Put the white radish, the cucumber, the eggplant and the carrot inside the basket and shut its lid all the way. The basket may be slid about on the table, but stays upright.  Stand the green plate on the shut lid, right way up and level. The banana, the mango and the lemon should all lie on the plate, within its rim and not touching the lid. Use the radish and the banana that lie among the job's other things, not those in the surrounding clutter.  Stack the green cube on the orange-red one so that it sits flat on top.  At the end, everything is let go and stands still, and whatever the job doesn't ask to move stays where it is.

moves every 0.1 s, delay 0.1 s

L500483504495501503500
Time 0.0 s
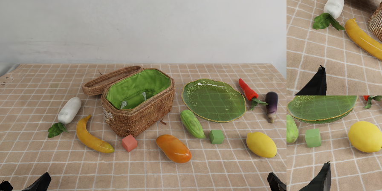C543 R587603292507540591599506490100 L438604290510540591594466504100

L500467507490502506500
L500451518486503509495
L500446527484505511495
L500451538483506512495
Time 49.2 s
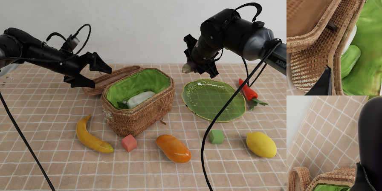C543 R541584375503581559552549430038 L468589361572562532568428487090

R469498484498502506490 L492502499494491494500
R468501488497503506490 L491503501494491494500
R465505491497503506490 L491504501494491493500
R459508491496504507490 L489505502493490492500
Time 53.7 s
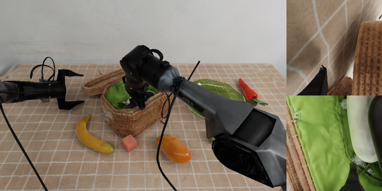C543 R493607363490588547533547418050 L442618383560547564502418558097

R499480500503500502500
R499462500506500504500
R512458503506497502500
R526461506505494498500
R537470508504492494500
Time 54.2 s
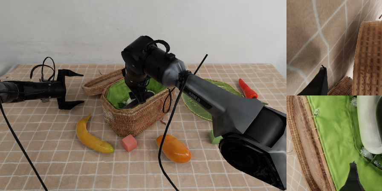C543 R495595363486585551535552422050 L442618383560547564502418558097

R544483509502492492500
R546491508500491491500
R546494506500491491500
R534495504500492493500
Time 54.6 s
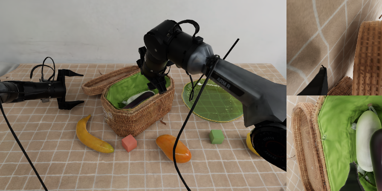C543 R509591364490586550546549426050 L442618383560547564502418558097

R534496503500492493500
R538497502500491493500
R543497501500490492500
R535497503501493494500
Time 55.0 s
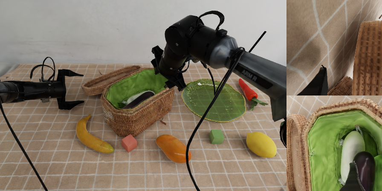C543 R523590364492587548558543431050 L442618383560547564502418558097

R535499506501492493500
R537501508500491492500
R542503509499489491500
R535502508500492493500
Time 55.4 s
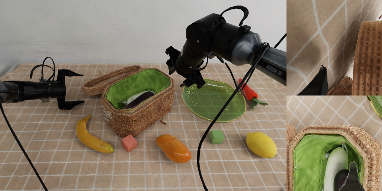C543 R533590366494588547566538435050 L442618383560547564502418558097

R533503512500491494500
R534504517500490493500
R537506521499488492500
R531505519500491493500
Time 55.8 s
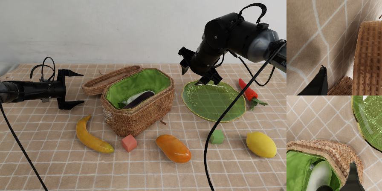C543 R546591370496589545576532443050 L442618383560547564502418558097

R531508520499491493505
R533510520499491493505
R536511523498489493500
R531510518498492494500
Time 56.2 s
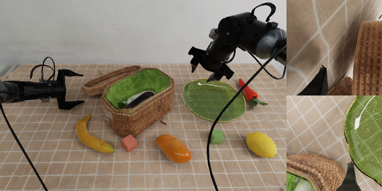C543 R555593376497589545582527451055 L442618383560547564502418558097

R532510517498491494500
R535510516498491493500
R538512518498489493500
R533510514498492494500
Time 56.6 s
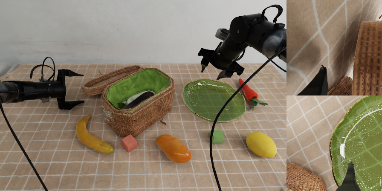C543 R565595381499590544589521459055 L442618383560547564502418558097

R534511513498491494505
R536511512499491494505
R541511514499489494500
R534510511499492495500
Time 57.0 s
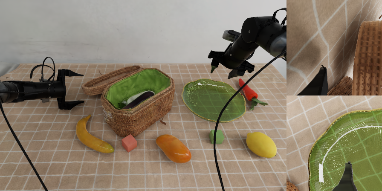C543 R576598385500591543593515468059 L442618383560547564502418558097

R535510510499491495500
R537511509499491495500
R541511510499489494500
R535510507499492495500
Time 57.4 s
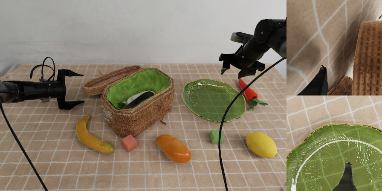C543 R588601388501591542597510477059 L442618383560547564502418558097

R536510505499491495500
R538511504499490495500
R539511505499490495500
R535510504499492496500
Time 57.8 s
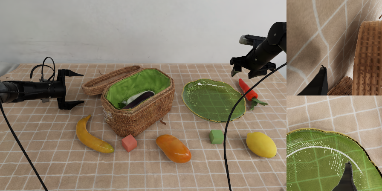C543 R601604390502591542599504488059 L442618383560547564502418558097

R530509502499493496505
R524508501499494497505
R521507500499494498500
R518506500499495498500
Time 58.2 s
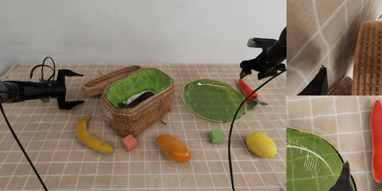C543 R608606391502591542600501494064 L442618383560547564502418558097

R516505500500496498500
R514505500500497499500
R513505501
R513505501500498499500
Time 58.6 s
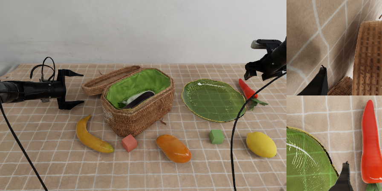C543 R612606390502591542600499498064 L442618383560547564502418558097

R512505501
R511504501500498499500
R508503501
R505503500
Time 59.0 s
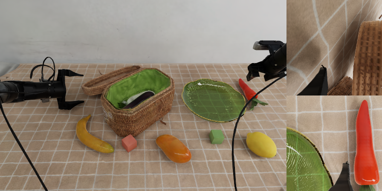C543 R614607391502591542600498500064 L442618383560547564502418558097

R504502500
R503503500
R503502500
R503502500
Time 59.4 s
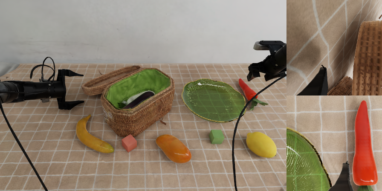C543 R615607391502591542600498500064 L442618383560547564502418558097

R502502500
hold
hold
hold
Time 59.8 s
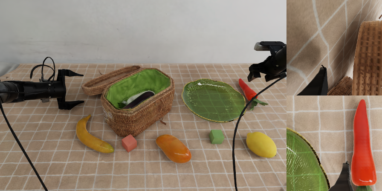C543 R615608391502591542600498500064 L442618383560547564502418558097

hold
R501513504
R501527508499500500500
R501536511
R501537511499500500500
R500529510
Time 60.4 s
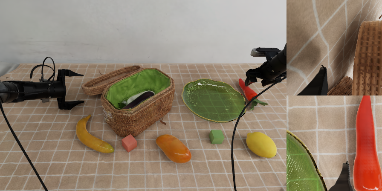C543 R616618392501592539600499500064 L442618383560547564502418558097

R499517508
R499512508
R499510507
R499512506
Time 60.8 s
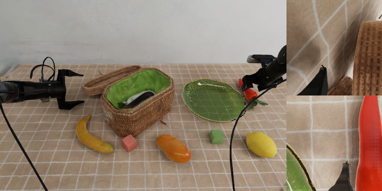C543 R616624394501592539600499500064 L442618383560547564502418558097

R499512505
R498512504
R498512503500500500500
R498512503
